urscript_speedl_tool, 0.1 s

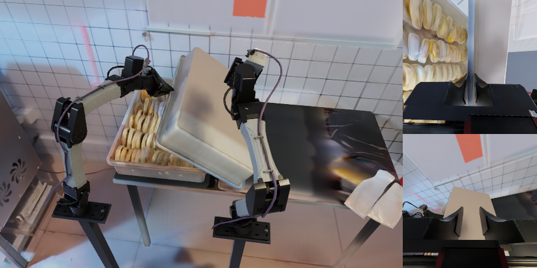R 136 629 898, 14 -1 99, 94 31 -13, 43. L -129 820 1042, 67 44 59, 58 -81 -6, 14. Camera 1081, 0 72 69, 100 -1 0

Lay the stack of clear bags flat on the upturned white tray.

speedl(in_tool([0.030, 0.069, 0.014, -0.07, 0.12, 0.28]), a=5) # right
rq_move(129) # right
speedl(in_tool([-0.010, -0.034, 0.006, 0.00, -0.03, -0.03]), a=5) # left
rq_move(255) # left
